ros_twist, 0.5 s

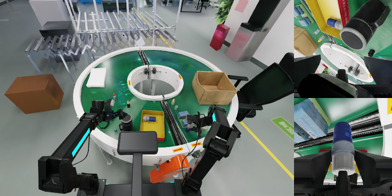R 336 -333 117, 23 48 -85, -96 23 -13, 41. L 359 132 210, 55 -56 -62, 21 81 -55, 82. Camera -124 -8 870, 69 -3 -72, -1 -100 3

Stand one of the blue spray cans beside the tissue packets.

right_twist: {linear: {x: 0.002, y: -0.043, z: -0.069}, angular: {x: -0.01, y: 0.10, z: -0.09}}
right_gripper: {position: 0.024}
left_twist: {linear: {x: -0.128, y: 0.169, z: -0.016}, angular: {x: 0.51, y: -0.99, z: 0.55}}
left_gripper: {position: 0.083}
